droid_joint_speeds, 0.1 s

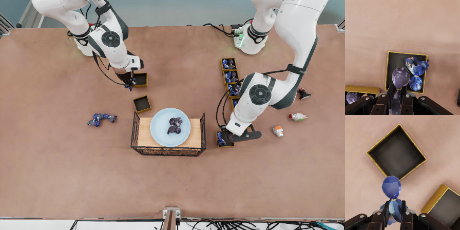R joints 22 4 20 -148 -7 150 -95, 324 -234 78, -1 -4 -100, 58 81 -4, 22. L joints -17 28 -5 -112 8 144 -36, 601 302 83, 10 -1 -100, 15 -99 2, 18. Camera 825 29 934, -35 -2 -94, 0 100 -2

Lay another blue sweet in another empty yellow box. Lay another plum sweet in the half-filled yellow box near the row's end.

[0.08, 0.06, 0.10, 0.03, -0.12, 0.01, -0.42, 1.00, -0.03, 0.01, 0.02, 0.03, 0.03, -0.05, -0.04, 1.00]
